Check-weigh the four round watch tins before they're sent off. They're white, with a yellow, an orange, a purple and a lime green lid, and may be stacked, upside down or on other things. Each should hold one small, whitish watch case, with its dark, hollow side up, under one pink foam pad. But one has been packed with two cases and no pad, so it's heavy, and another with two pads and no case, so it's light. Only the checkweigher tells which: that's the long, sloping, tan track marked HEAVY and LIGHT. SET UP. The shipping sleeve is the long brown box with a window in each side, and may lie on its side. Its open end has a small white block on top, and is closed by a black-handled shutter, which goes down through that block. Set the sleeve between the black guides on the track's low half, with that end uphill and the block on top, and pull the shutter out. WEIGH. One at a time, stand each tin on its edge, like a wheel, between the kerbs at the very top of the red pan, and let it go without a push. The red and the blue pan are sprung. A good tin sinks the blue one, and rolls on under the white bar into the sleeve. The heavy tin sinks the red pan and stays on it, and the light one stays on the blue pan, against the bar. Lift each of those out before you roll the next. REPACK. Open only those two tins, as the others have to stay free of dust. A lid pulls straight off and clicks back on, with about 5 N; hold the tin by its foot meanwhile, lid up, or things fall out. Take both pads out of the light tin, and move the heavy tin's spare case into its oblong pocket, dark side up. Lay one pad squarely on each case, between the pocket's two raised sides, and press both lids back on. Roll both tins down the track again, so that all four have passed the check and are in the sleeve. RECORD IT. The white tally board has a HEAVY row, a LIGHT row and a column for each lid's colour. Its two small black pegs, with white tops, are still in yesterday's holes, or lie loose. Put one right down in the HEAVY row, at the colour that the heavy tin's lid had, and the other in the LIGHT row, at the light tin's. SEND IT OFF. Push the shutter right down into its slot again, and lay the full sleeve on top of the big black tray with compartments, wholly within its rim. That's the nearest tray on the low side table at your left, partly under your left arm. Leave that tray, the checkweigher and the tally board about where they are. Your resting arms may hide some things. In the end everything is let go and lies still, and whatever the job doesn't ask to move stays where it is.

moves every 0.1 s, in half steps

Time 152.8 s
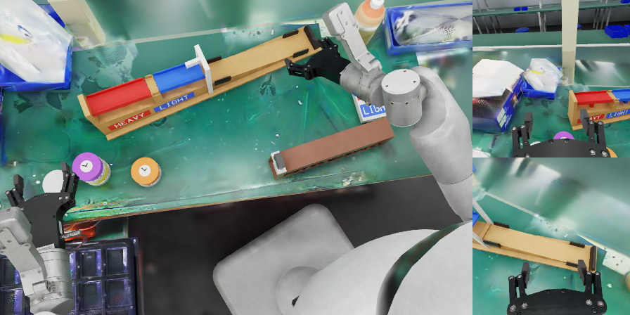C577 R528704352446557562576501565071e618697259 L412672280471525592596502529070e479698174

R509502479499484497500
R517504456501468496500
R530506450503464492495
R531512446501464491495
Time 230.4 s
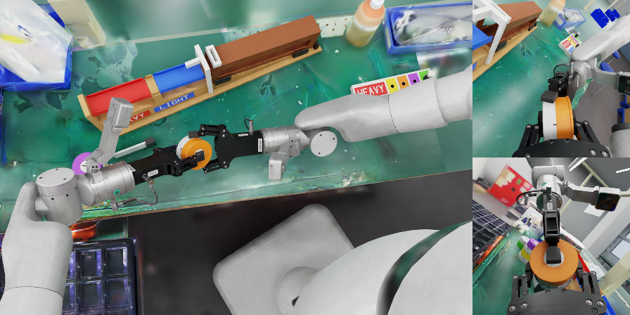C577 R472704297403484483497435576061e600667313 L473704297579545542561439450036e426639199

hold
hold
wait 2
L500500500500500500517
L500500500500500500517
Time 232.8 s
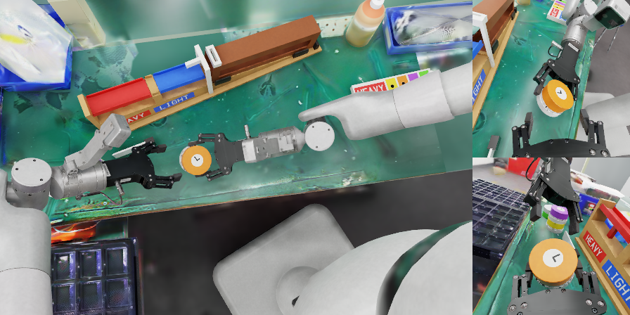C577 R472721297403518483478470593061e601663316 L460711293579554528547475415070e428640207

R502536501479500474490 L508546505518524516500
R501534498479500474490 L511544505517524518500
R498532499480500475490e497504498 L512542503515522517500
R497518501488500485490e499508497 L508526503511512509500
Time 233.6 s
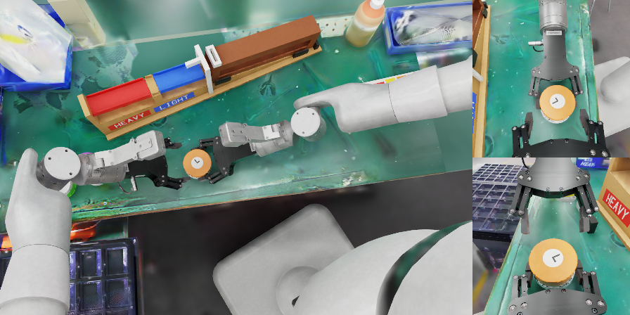C577 R472732296411539477474498597061e599663316 L465722295574563521527500404070e430643214

R497512501496502495490 L506512499502504504500e502490511
R497512501 L504506498e501488510
R500514500
R501516498
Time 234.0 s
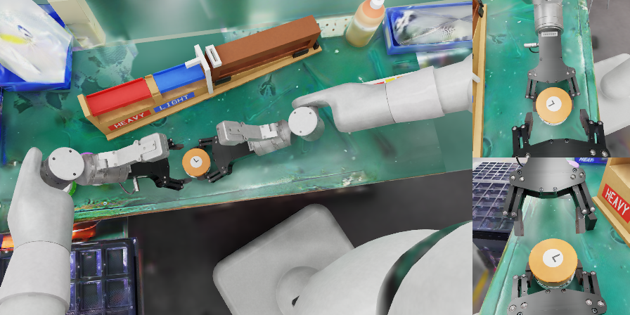C577 R472734297411540477475499597061e598663316 L465723295574564520526500403070e430641215

R502514497
R501508496
R501504496
hold
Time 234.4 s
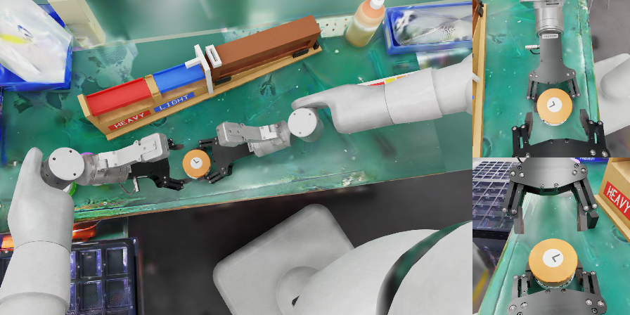C577 R472735297411540477474500597061e597664315 L465723295574564520526500403070e430641215

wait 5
L505510503
L513518506
L517522504
L514520500
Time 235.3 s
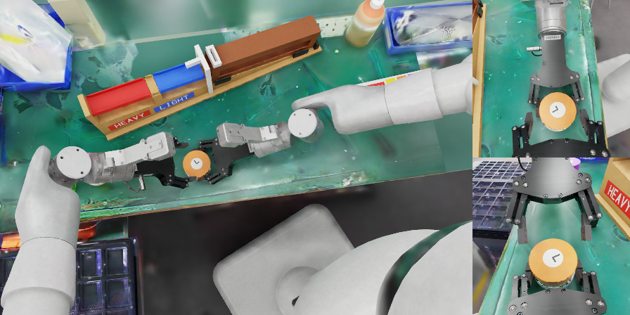C577 R472735296411540477475500597061e597664315 L468725296574564521526501403070e430642217

L512516500
L512514500
L512514500
L510514499
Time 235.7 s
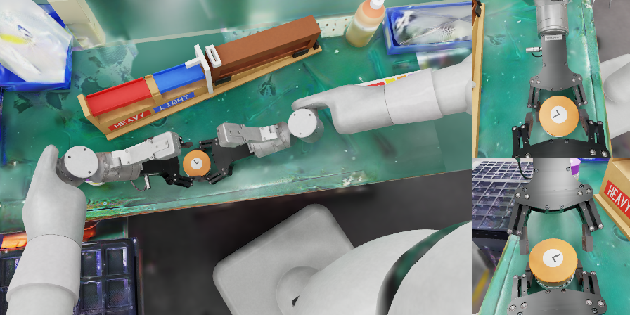C577 R472735296411540477475500597061e597664315 L470727297574564521526501403070e431643218

L508512498
L508512498e503496509
L504508498500500500480e502494508
L501502498500502500480
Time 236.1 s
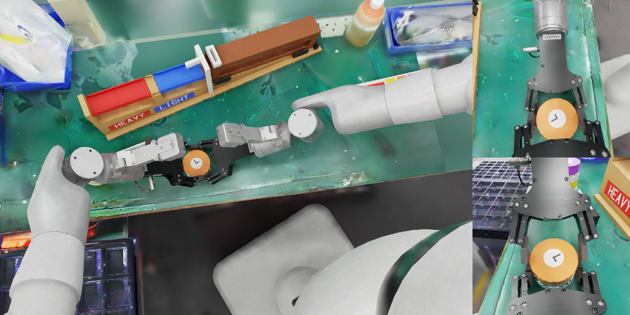C577 R472735296411540477475500597061e597664315 L472729297574564520526501403062e431643219

L498502499499500502486
L500502500499500502490
L498500499500500500490
L498500499500500500490
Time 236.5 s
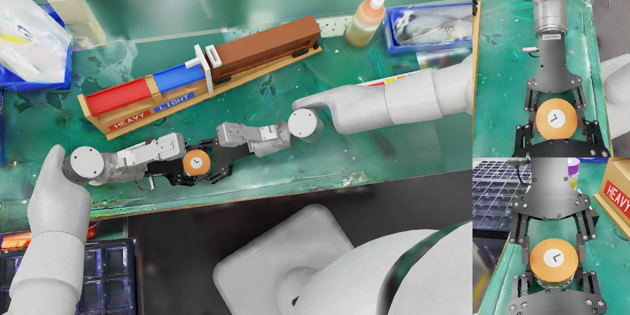C577 R472735297411540477475500597061e597664315 L472729297574564520525501403060e431643219

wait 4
L500492500
L500486500
L500470500
L501458503
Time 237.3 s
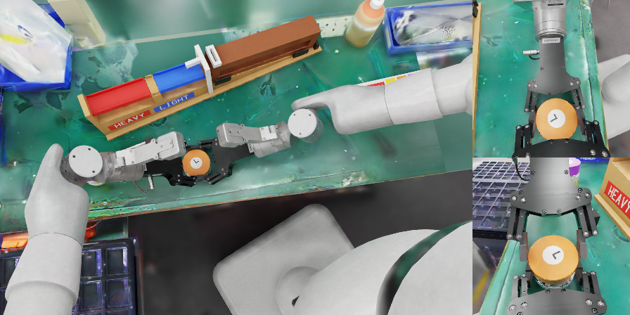C577 R472735296411540477474500597061e597664315 L472726296574564520526500403060e431641218

L488450497
L476448489
L454468479
L440488471
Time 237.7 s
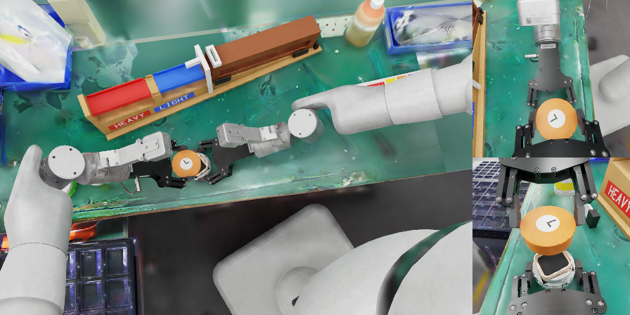C577 R472735296411540477474500597061e597664315 L466718293574564519525501403060e429637214

L437500468
L445520471
L453534474
L460538476
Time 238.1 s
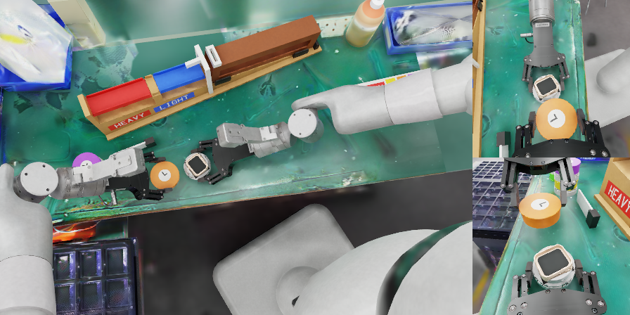C577 R472735296411540477474500597061e597664315 L454722288574564520525501403060e428639211

L480538487
L496536495
L503532499
L500526500
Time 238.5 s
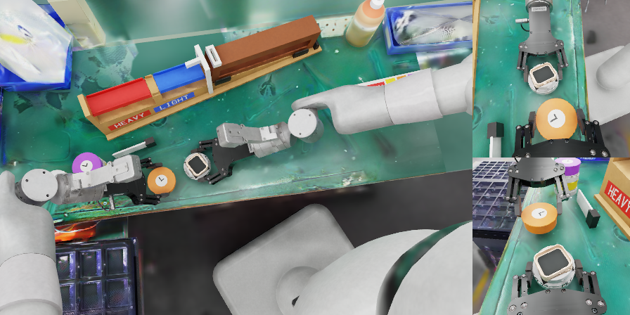C577 R472735296411540477474500597061e597664315 L453728286574564520525501403060e429643213

L500522500e505502518
L500514500e503496517
L500512500
L501512503
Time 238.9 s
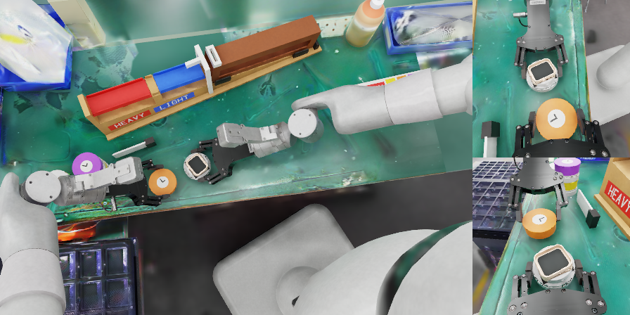C577 R472735296411540477474500597061e597664315 L453731286574564520525501403060e430643216

L501514503
L500516500
L500510500
L503506499
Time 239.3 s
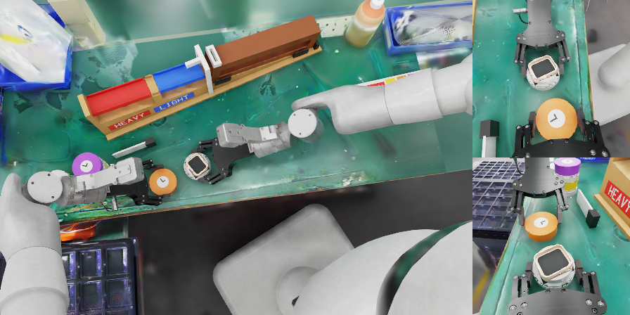C577 R472735296411540477474500597061e597664315 L453733287574564520526501403060e431645217

L503504499
L503504499
L501504498
L501504498
L501504498
L501504498
L502504497
R500500500500500500514 L502504497500500500514
R500500500500500500510 L501504498500500500511
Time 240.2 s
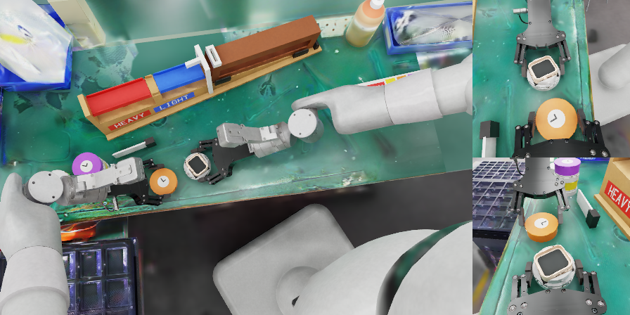C577 R472735296411540477474500597065e597664315 L453733287574564520526501403065e431645217

R500500500500500500508 L501502498500500500508
hold
hold
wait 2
R503494502 L498490499
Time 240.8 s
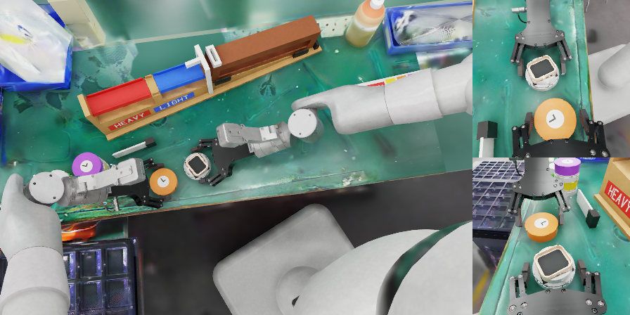C577 R472735296411540477474500597070e598664315 L453733286574564520525501403070e431645216

R506486502 L498482499
R511476505 L499470502
R513468506 L499462502
R516458508 L480446506493494514500
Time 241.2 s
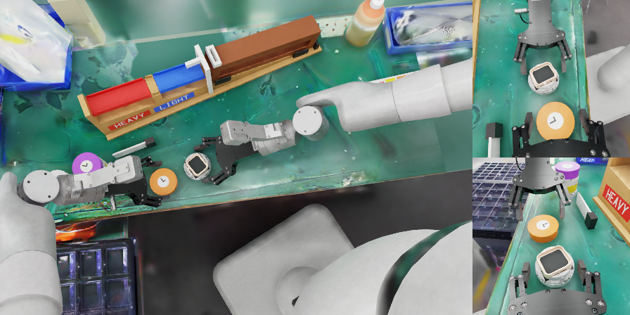C577 R474731296412540476474500597070e601661316 L452728286573566520527500404070e429640214

R521452509 L461436505487488527500
R522448524 L445436514490486529500
R525446535500504500500 L438452514491488528500
R519454536 L446468513493490522500
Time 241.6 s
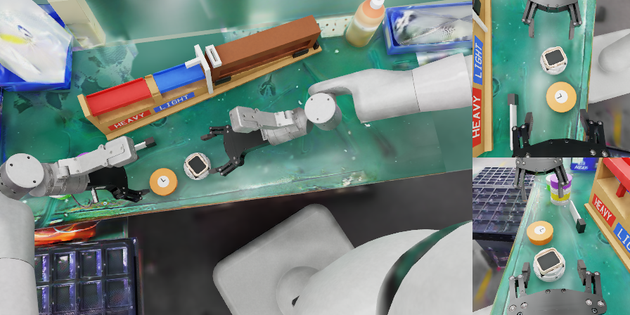C577 R479722301411540478476500597070e608655318 L441718288556580520535498407070e428628210

R521456540502504501500 L446472513494492520500
R523454549503506499500 L440478511490490522500
R523452553501506498500 L442476512490490522500
R522452555500504500500e536482492 L442478512492490523500
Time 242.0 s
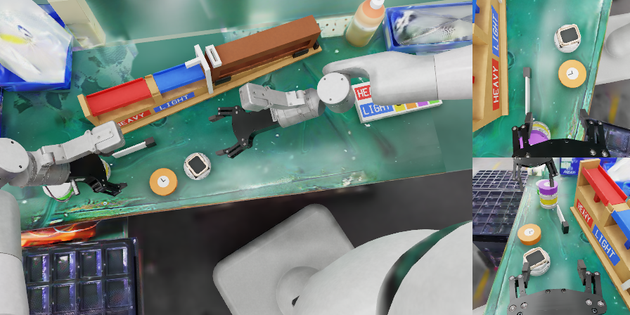C577 R483713310411541480479500598070e614650318 L429714290542589518543498410070e428623212

R524454559502506501500e536484492 L435482512492490523500
R524460554500506500500 L439484513491490521500
R524460551500504500500 L445502512490490522500
R521454559502506501500 L447520511489490524500
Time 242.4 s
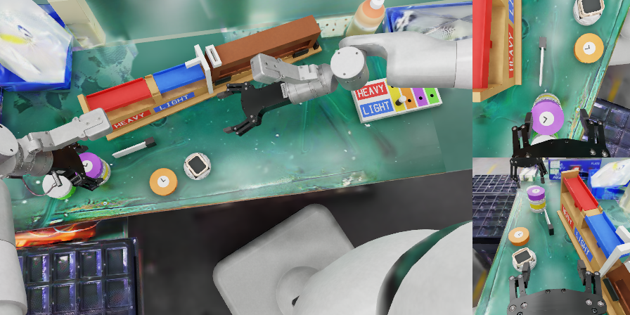C577 R488705320410541483482501598070e620646316 L417713292525596514550500413070e430621216

R523460560503506499500 L453524510490490522500
R523458560503506499500 L475514505495496511500
R521458559 L494506501
R520460554500504500500
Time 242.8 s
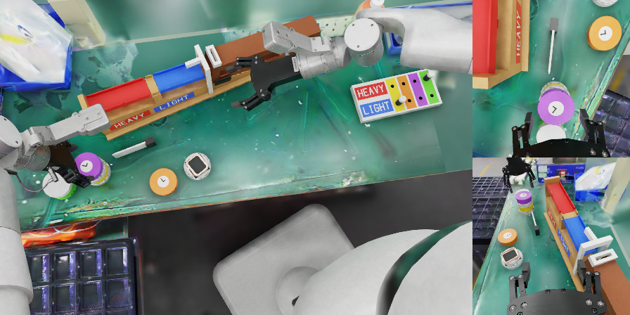C577 R492698331410542486485500599070e623643316 L412715293518598512552501415070e431621219

R512474537
R509478530502504501500
R510480528
R510480528
